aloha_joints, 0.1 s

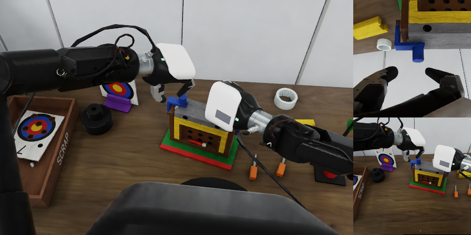R joints -61 -43 61 -24 -72 -6 37, 502 -97 209, 71 -24 -66, 33 95 1, 43, tips -5 109 185, -5 172 180, -14 122 115, -33 124 111, -52 128 109. L joints -90 40 -107 11 -5 -8 0, 528 52 214, 6 4 -100, 44 -90 -1, 31, tips 9 118 181, 8 167 177, 17 123 114, 36 124 110, 55 128 108. Camera -3 21 815, 61 2 -79, 4 -100 0
[-1.566, 0.703, -1.873, 0.191, -0.093, -0.136, 0.002, 0.29, 0.009, 0.118, 0.181, 0.008, 0.167, 0.177, 0.017, 0.123, 0.114, 0.036, 0.124, 0.110, 0.055, 0.128, 0.108, -1.067, -0.750, 1.066, -0.424, -1.259, -0.112, 0.641, 0.41, -0.005, 0.109, 0.185, -0.005, 0.172, 0.180, -0.014, 0.122, 0.115, -0.033, 0.124, 0.111, -0.052, 0.128, 0.109]

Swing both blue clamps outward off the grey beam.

[-1.565, 0.661, -1.850, 0.228, -0.128, -0.136, -0.020, 0.35, 0.009, 0.118, 0.180, 0.008, 0.167, 0.176, 0.017, 0.123, 0.114, 0.036, 0.124, 0.110, 0.055, 0.128, 0.108, -1.070, -0.754, 1.069, -0.431, -1.260, -0.108, 0.640, 0.49, -0.005, 0.109, 0.185, -0.005, 0.171, 0.180, -0.014, 0.122, 0.115, -0.033, 0.124, 0.111, -0.052, 0.128, 0.109]
